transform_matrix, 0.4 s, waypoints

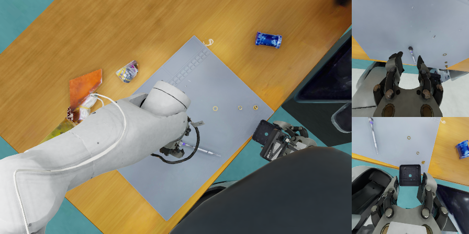R 195 -228 56, 69 28 -67, 53 -82 21, 62. L 293 -26 58, -17 -7 -98, 52 -85 -3, 35. Camera 211 28 1044, 14 -7 -99, -47 -88 0
right matrix: 0.492 0.535 0.687 0.195 0.501 -0.819 0.278 -0.228 0.711 0.207 -0.671 0.056; gripper: 0.062
left matrix: 0.838 0.519 -0.170 0.293 0.515 -0.854 -0.070 -0.026 -0.181 -0.029 -0.983 0.058; gripper: 0.035

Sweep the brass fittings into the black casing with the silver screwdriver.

right matrix: 0.616 0.354 0.704 0.191 0.234 -0.935 0.265 -0.230 0.752 0.001 -0.659 0.050; gripper: 0.021
left matrix: 0.718 0.692 -0.075 0.290 0.688 -0.722 -0.073 -0.028 -0.104 0.001 -0.995 0.052; gripper: 0.034
